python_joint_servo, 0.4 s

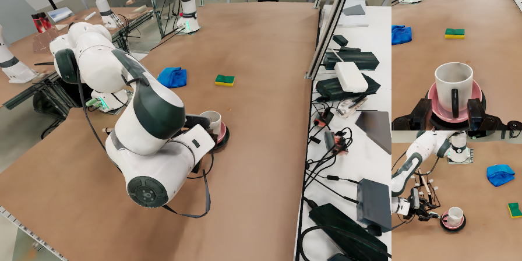R joints -27 71 -19 -32 60 60 -128, 634 -171 164, -13 82 -55, 99 16 1, 44. Camera 838 -531 641, -35 56 -75, 91 41 -12
arm.servo_j([-0.475, 1.241, -0.335, -0.562, 1.052, 1.055, -2.242])
arm.gripper.move(0.044)

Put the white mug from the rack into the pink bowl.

arm.servo_j([-0.487, 1.288, -0.323, -0.482, 1.053, 1.052, -2.200])
